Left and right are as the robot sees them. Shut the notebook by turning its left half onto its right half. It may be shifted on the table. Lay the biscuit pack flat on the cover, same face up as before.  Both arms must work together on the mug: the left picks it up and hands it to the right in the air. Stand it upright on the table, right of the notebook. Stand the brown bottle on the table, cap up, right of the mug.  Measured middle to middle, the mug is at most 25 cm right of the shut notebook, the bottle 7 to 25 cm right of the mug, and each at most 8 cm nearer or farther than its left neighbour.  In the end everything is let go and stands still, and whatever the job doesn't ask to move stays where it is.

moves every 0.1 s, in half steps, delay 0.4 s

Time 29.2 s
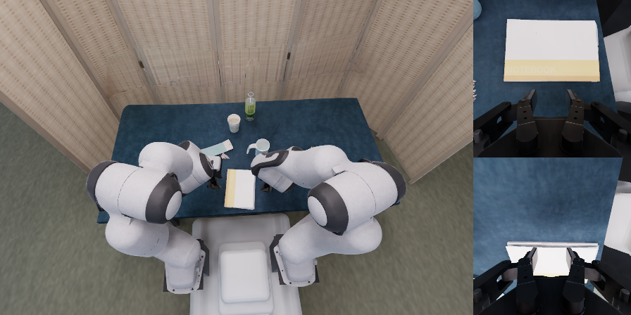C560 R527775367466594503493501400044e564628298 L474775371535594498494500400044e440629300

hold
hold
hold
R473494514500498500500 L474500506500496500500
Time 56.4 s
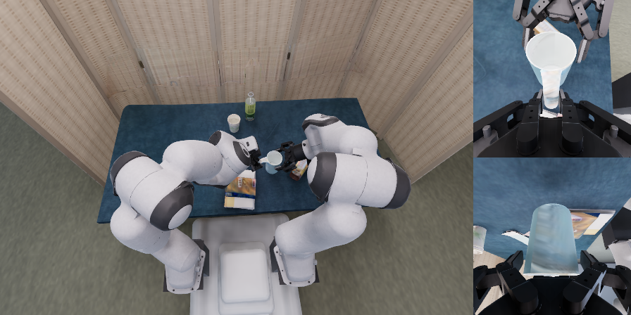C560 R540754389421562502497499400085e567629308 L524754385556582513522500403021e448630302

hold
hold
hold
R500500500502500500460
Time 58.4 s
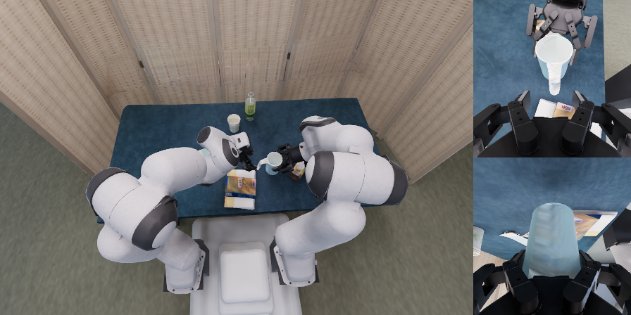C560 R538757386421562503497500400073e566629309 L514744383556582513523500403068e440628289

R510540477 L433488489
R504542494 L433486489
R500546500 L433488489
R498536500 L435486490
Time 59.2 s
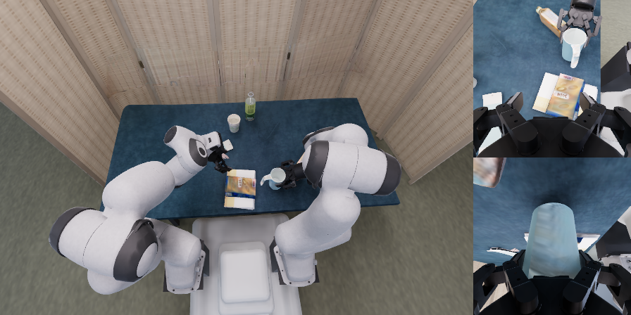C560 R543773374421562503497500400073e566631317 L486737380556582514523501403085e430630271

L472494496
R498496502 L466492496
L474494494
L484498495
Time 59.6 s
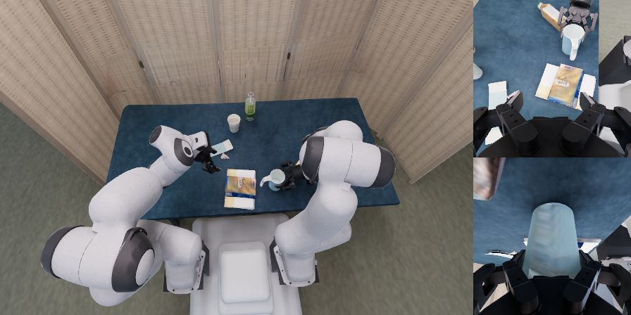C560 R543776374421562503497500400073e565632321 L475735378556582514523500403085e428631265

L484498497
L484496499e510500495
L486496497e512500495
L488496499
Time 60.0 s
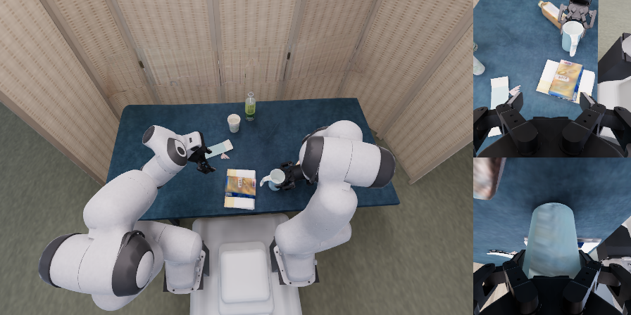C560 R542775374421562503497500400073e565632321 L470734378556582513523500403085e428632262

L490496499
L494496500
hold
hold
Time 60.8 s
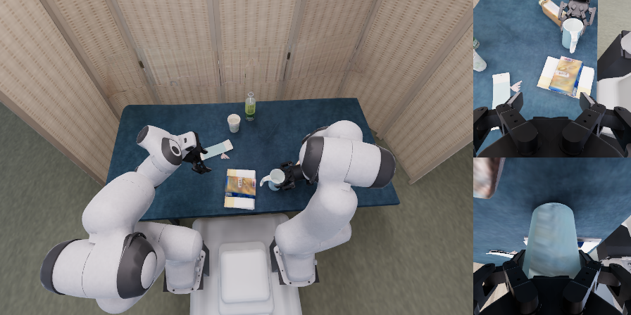C560 R542775374421562503497500400073e565632321 L465733377556582513523500403085e430632260

R536472498500500500512
R570446499500500500507
R584438510502492498500
R569456517502482494500
R537484518499482492500
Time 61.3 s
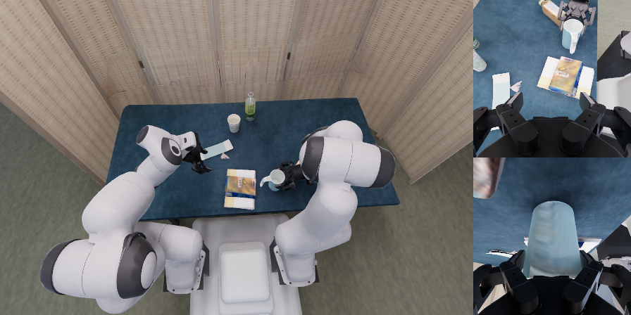C560 R543775374421562503497500400081e566632320 L465733377556582513523500403085e429632260

R534490530501480492500
R540490535505472490500
R549488547505466486500
R545488549503466486500
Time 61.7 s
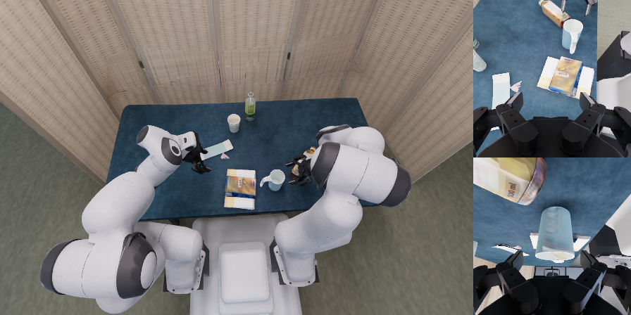C560 R558764378424564497505502400085e569630314 L465733377556582513523500403085e429632260

R543496543503468488500
R547500543505468488500
R547506543505466488500
R545508543505466488500
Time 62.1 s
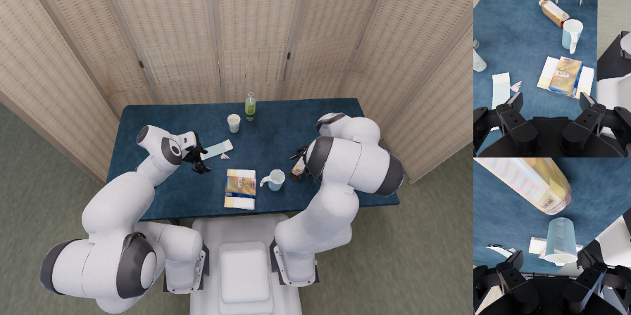C560 R565762385430570486524504403085e568632320 L466733377556582513523500403085e429632260

R545516545505466488500
R547524545505468486500
R541526543505470488500
R534522536505474490500
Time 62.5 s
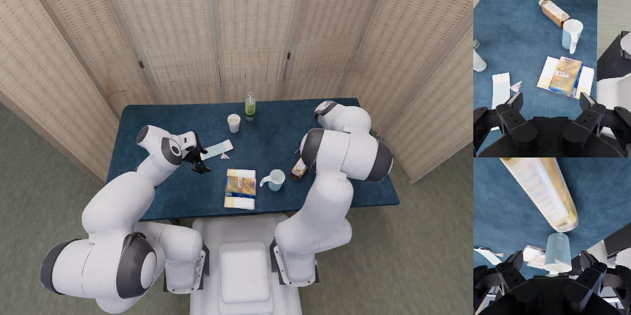C560 R576762394444578472550505413085e566637331 L466733377556582513523500403085e429632260

R528518528503480492500
R517510515500490496500
R513510513500492498500
R515510513502490498500
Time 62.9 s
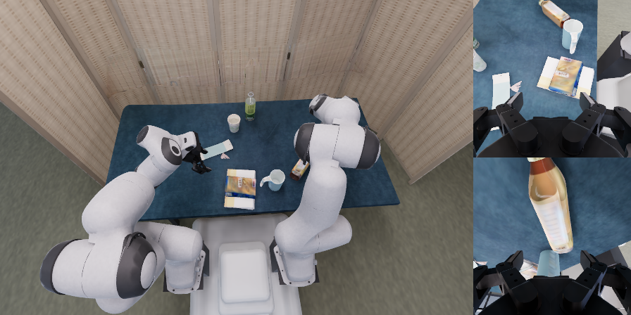C560 R583765402456583465566503425085e565641339 L466733377556582513523500403085e429632260

R517512515502488496500
R511512513502490496500
R509510511500492496500
R511508513500492496500
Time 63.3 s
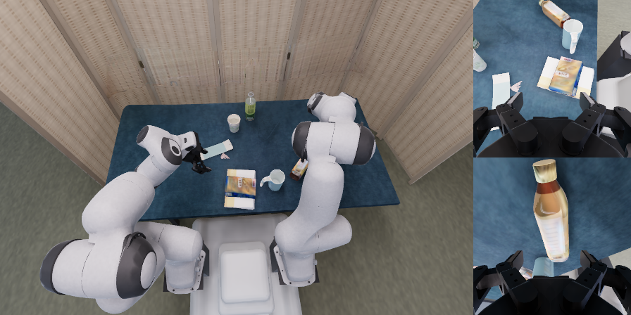C560 R587767405462585462572502431085e565644343 L466733377556582513523500403085e429632260

R511510513502492498500
R509510511502494498500
R506508504
R504504502
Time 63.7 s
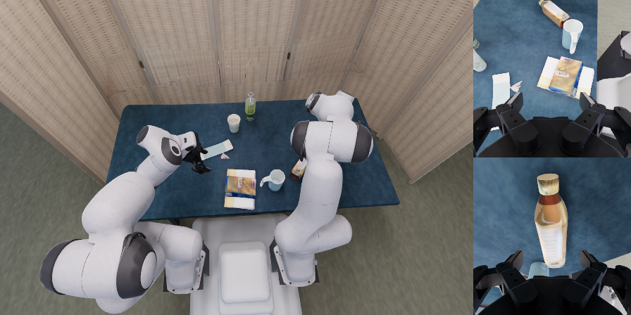C560 R589769408467586461577500436085e564646345 L466733377556582513523500403085e429632260

hold
hold
hold
hold
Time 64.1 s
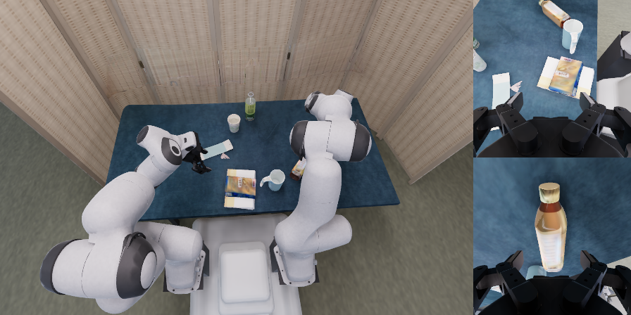C560 R591770409469587461578500438085e564647347 L466733377556582513523500403085e429632260

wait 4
R491522489
R483544481500498500500
R480556475
R483546481
R489528487500498500500
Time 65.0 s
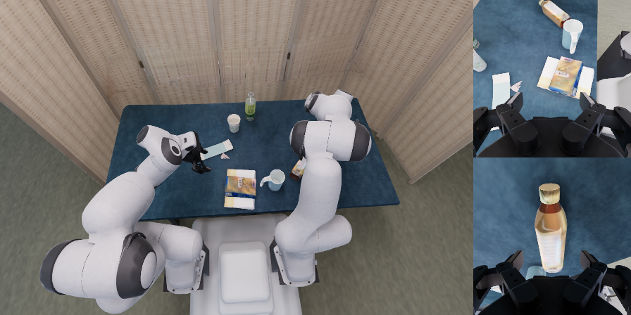C560 R591771409469587461579500438085e564647347 L466733377556582513523500403085e429632260

R494514494
R494514496
R492514493
R493516491
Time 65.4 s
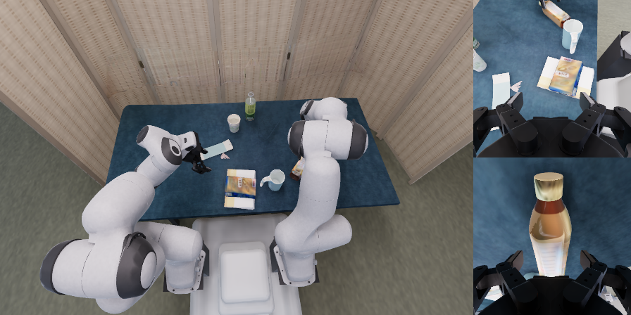C560 R588780405470587460580500439085e563648349 L465733377556582513523500403085e429632261

R492516493
R494514496
R494514494
R494514494
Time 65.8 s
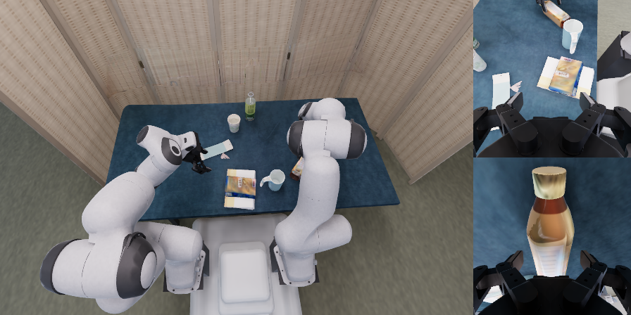C560 R586783403470586459580499440085e563649349 L465733377556582513523500403085e429632261

R494510496
R496504500
hold
hold
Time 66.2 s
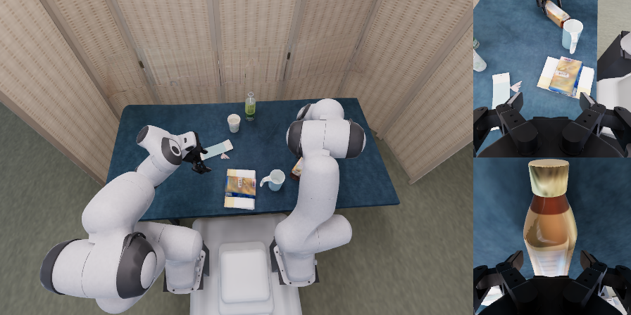C560 R585786402470586459580499440085e562650350 L465733377556582513523500403085e429632261

hold
R500500500502500500460
R500500498502498500460
R498500498500500500460
R498500500500500500460
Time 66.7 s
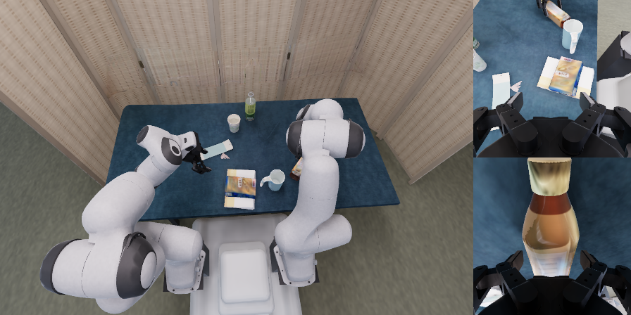C560 R585786402470586459580499440085e562650350 L465733377556582513523500403085e429632261

R500500500500500500460
R500500500500500500460
R500492500500500500460
R500484500500500500460
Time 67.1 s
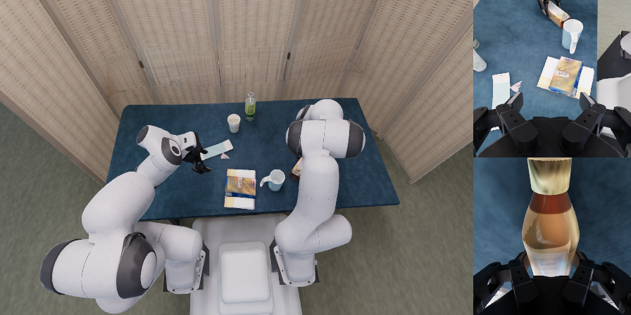C560 R585786402470587460580500440054e562650350 L465733377556582513523500403085e429632261

R502454500505508488490
R502428500510516475490
R498434496514516467490
R495460490512516467490
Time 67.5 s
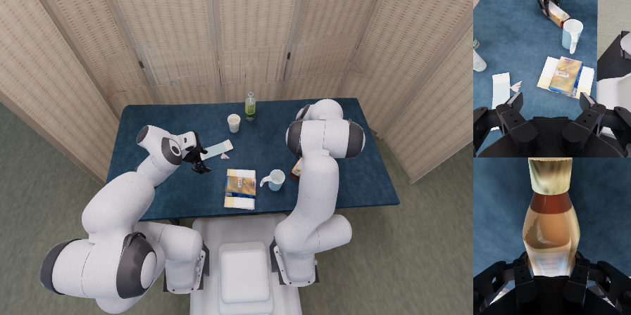C560 R585786402470587460580500440054e562648349 L465733377556582513523500403085e429632261

R501484486510518467490
R503478488512518467490
R501466486512518467490
R501468482512518467490
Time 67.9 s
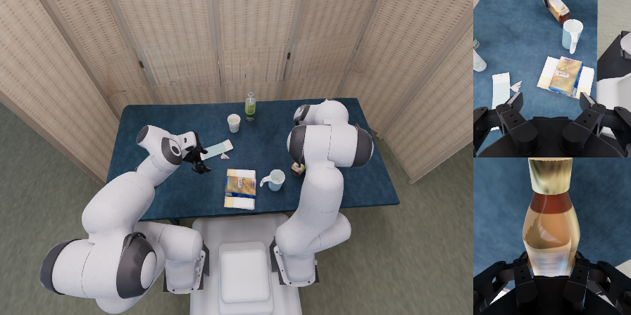C560 R585775402485594470571490430054e560639335 L465733377556582513523500403085e429632261

R503474480512518467490
R503476482514518467490
R503474482514518467490
R501476482512518467490
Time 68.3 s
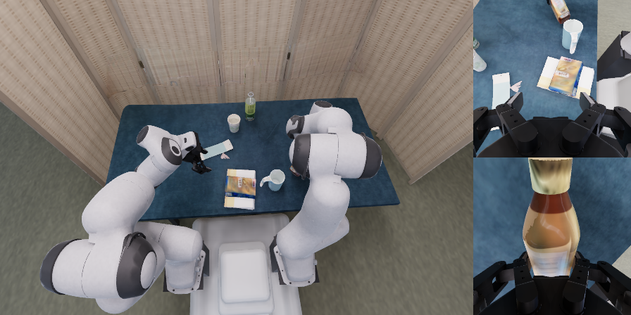C560 R585770399504598479557480420054e560633324 L465733377556582513523500403085e429632261

R501478482512518467490
R501478480512518467490
R501482480514516467490
R503488480514516467490
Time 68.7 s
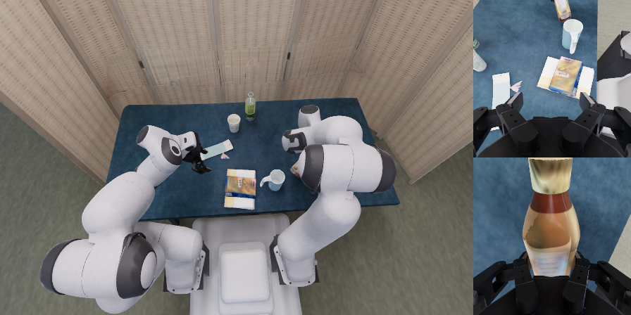C560 R586766395525596486540477411054e564630314 L465733377556582513523500403085e429632261

R501494482512518467490
R501494484512518467490
R501492486512518465490
R503494484514518465490
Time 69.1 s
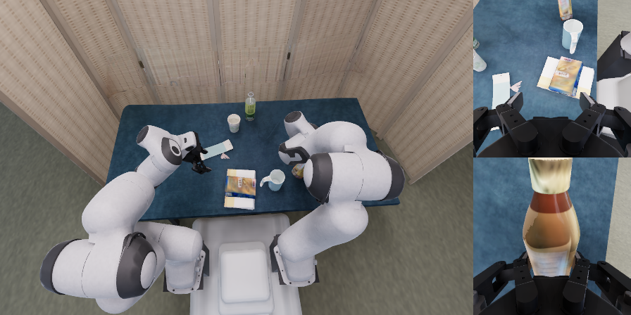C560 R586764391542590489525477406054e565629310 L465733377556582513523500403085e429632261

R503494484512518465490
R501492488512516467490
R500492496507510480490
R500492498509510481490
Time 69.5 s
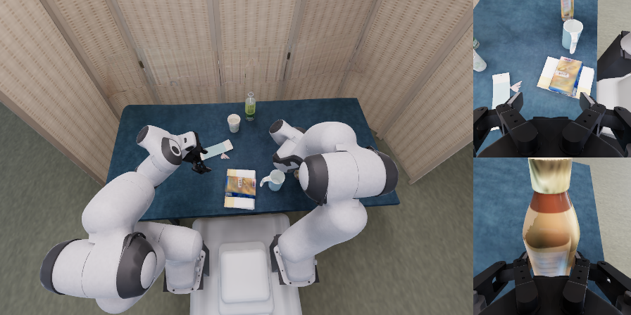C560 R586763386563577489504483402054e561630312 L465733377556582513523500403085e429632261

R505492492512516473490
R502494494506510476490
R494502500505508480490
R502498498509512479490
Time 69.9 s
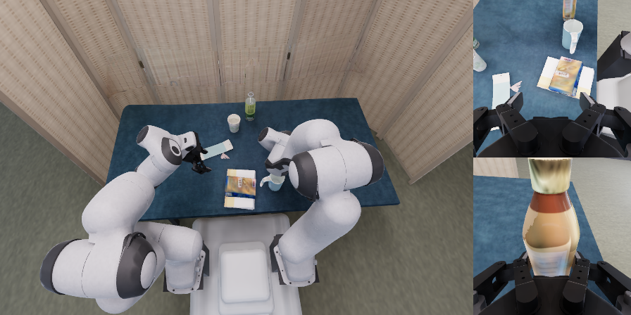C560 R586763384573567487493489401054e556631316 L465733377556582513523500403085e429632261

R504500496508512476490
R494504502505504488490
R500494504
R506488502
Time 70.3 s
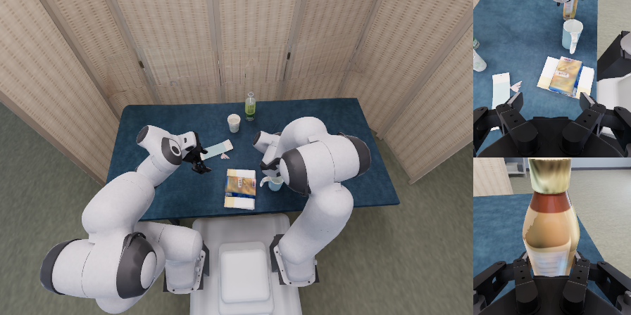C560 R586763382581556484483496402054e551633321 L465733377556582513523500403085e429632261

R504492502
R500496502
R500496502
R500496502
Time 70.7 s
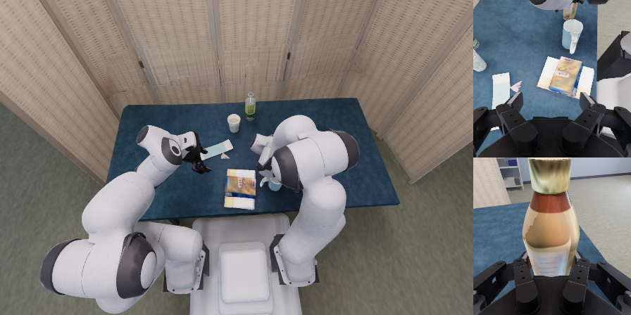C560 R586764382584551482479500402054e547635325 L465733377556582513523500403085e429632261

hold
hold
hold
hold
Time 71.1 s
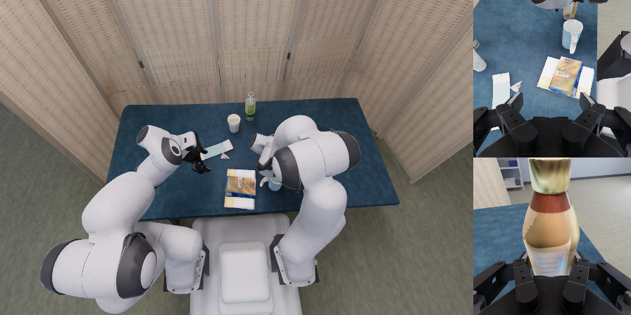C560 R586764382585550483480500402054e547635325 L465733377556582513523500403085e429632261

R500506500
R500512500
R500518500
R500518500
R500514502
R502512502
R502510502
R500506502
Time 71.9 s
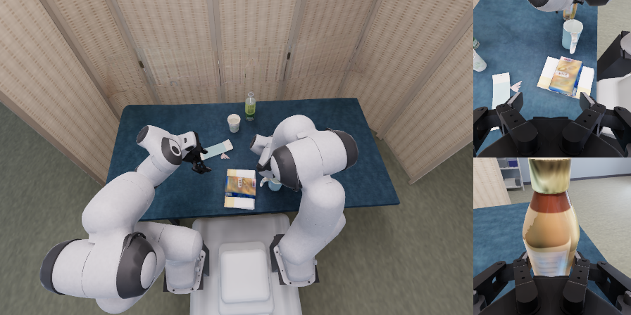C560 R586766382585550483480500402054e547635326 L465733377556582513523500403085e429632261

hold
hold
hold
R500502498500500500531
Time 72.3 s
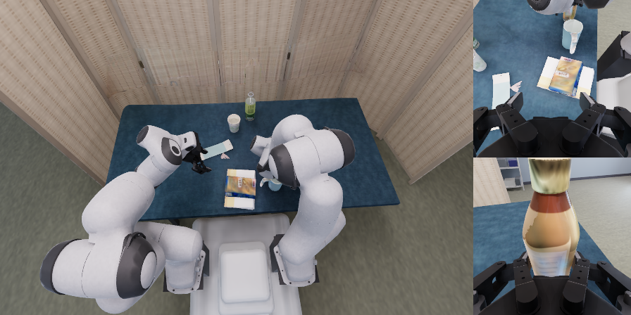C560 R586768382585550483480500402054e546636328 L465733377556582513523500403085e429632261

R500500498500500500531
R500500500500500500531
R498502500500500502524
R468486506500500502515
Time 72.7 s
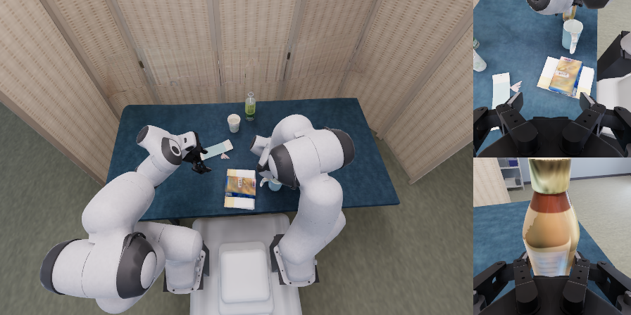C560 R586768382585550483480500402054e546636328 L465733377556582513523500403085e429632261

R439468512500500502506
R419442517
R423436513
R433430512
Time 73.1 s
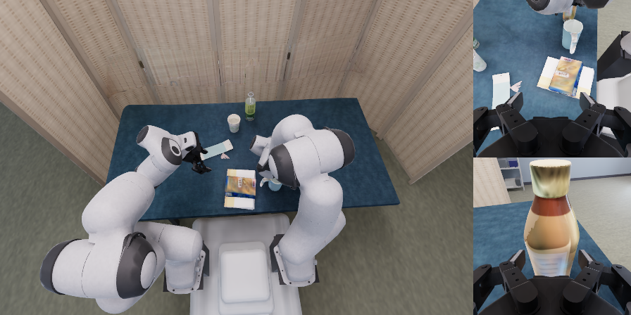C560 R585767382585550483480501402085e546636326 L465733377556582513523500403085e429632261

R435424512
R460452505
R488488499
R510512497
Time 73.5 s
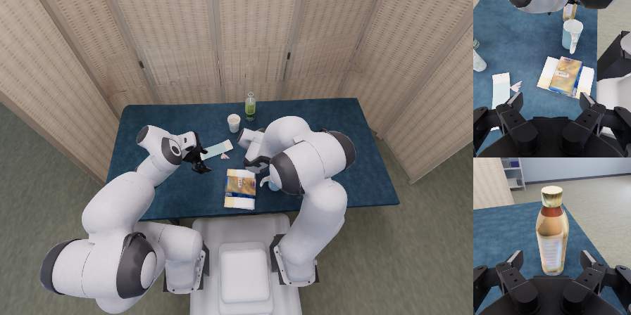C560 R569754386585550483480501402085e545634322 L465733377556582513523500403085e429632261

R504508500
hold
hold
hold
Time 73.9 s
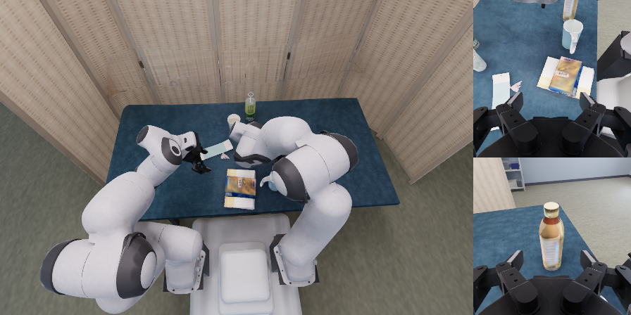C560 R564748386585550483480500402085e546633319 L465733377556582513523500403085e429632261

hold
hold
hold
hold
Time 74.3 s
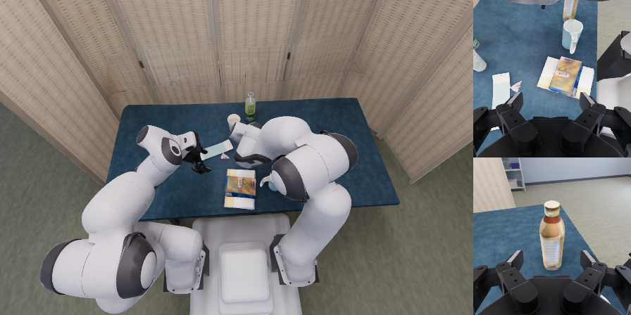C560 R564748387585550483480500402085e546633319 L465733377556582513523500403085e429632261

hold
hold
hold
hold
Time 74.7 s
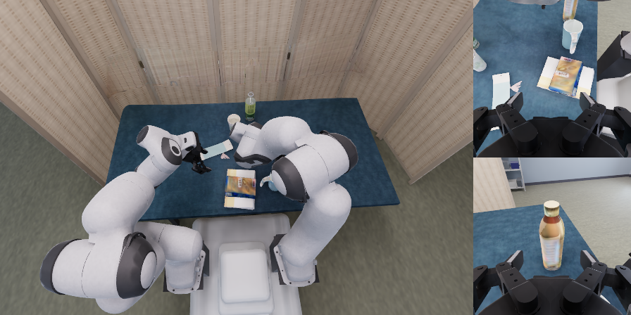C560 R564748386585550483480500402085e546633319 L465733377556582513523500403085e429632261

hold
hold
hold
hold
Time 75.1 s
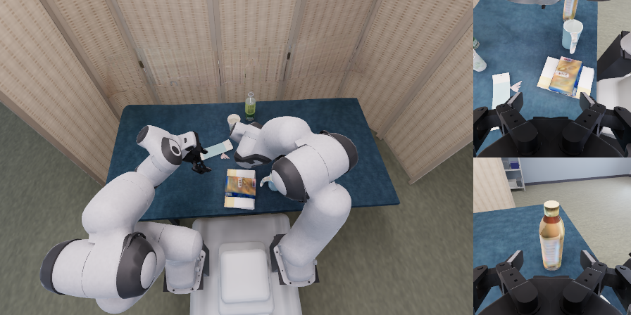C560 R564748386585550483480500402085e546633319 L465733377556582513523500403085e429632261

done
